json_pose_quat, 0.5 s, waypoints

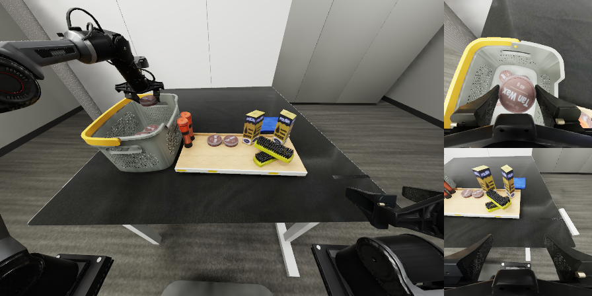R 90 -338 202, 78 -3 -63, -2 -100 1, 106. L 539 270 215, 51 10 -86, 16 -99 -2, 71. Camera -22 -24 439, 73 -2 -68, -4 -100 -1
{"right": {"position": [0.090, -0.338, 0.202], "rotation": [0.010, 0.902, -0.009, 0.431], "gripper": 0.106}, "left": {"position": [0.539, 0.270, 0.215], "rotation": [0.029, -0.960, -0.076, -0.267], "gripper": 0.071}}

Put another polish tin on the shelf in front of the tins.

{"right": {"rotation": [0.010, 0.902, -0.008, 0.431]}, "left": {"position": [0.424, 0.083, 0.221], "rotation": [-0.032, -0.961, 0.154, -0.226], "gripper": 0.031}}
